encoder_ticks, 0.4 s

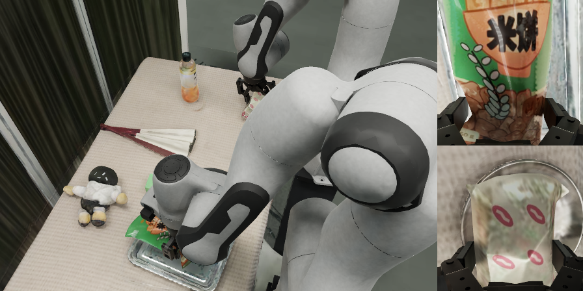R joints -11 4 -20 -162 -10 154 27, 261 -427 38, -22 1 -98, -97 7 22, 72. L joints 14 -15 -33 -172 -22 157 -31, 301 183 92, 0 0 -100, -20 -98 0, 74. Camera 93 534 987, 20 -59 -78, -95 -32 0
1919,2097,1815,209,1929,3802,2357,72,2206,1872,1670,94,1796,3834,1694,74

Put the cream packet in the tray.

1918,2089,1814,207,1923,3795,2361,72,2206,1872,1670,94,1796,3834,1694,74
